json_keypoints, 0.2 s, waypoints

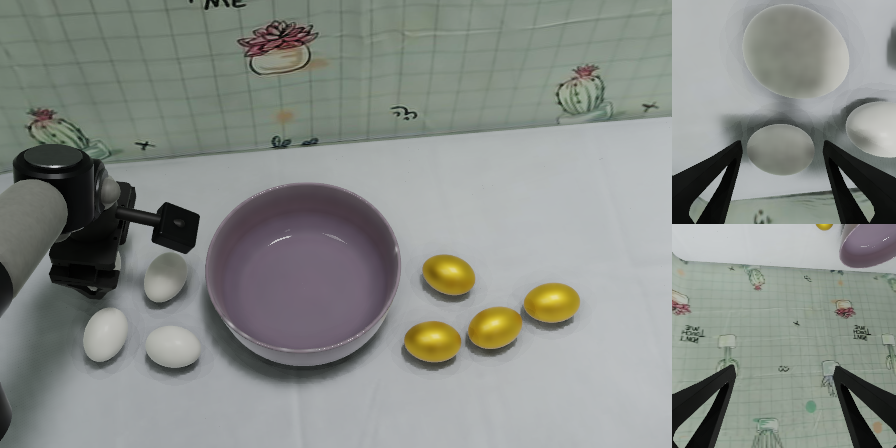R 279 -248 400, 80 3 -60, -1 100 3, 89. L 533 249 32, 1 12 -99, -97 24 2, 74. Camera 23 81 848, 53 -10 -84, -19 -98 0
{"right": {"points": [183.4, -251.9, 471.8, 280.2, -302.9, 398.3, 278.6, -194.0, 401.4]}, "left": {"points": [531.0, 234.8, 151.5, 487.1, 260.6, 33.2, 578.2, 238.2, 31.7]}}

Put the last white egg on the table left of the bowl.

{"left": {"points": [532.3, 234.7, 154.4, 489.0, 260.5, 35.8, 580.5, 237.8, 34.9]}}
